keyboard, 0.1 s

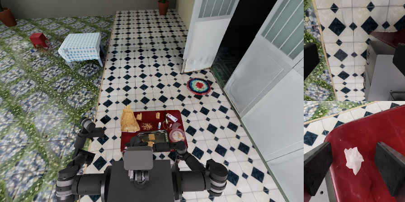R -237 1215 414, -60 78 18, 28 0 96, 48. L -473 1107 452, 1 100 -3, 100 -1 6, 86. Camera 1234, 0 79 62, 100 0 0

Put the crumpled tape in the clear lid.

R> f2 s1
